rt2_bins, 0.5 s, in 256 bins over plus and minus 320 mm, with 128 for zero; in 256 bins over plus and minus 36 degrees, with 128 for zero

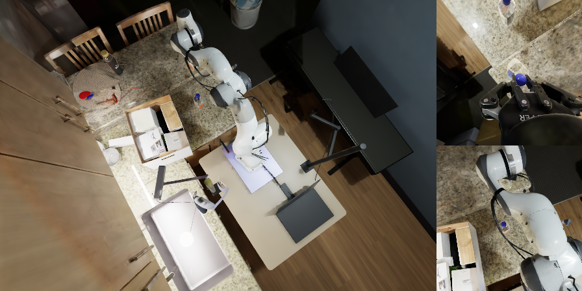R 720 -26 315, 1 -2 -100, 57 82 -1, 31. Camera -165 346 1631, 19 -13 -97, -55 -83 0

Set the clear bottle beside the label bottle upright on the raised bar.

0 132 129 126 128 129 128 255
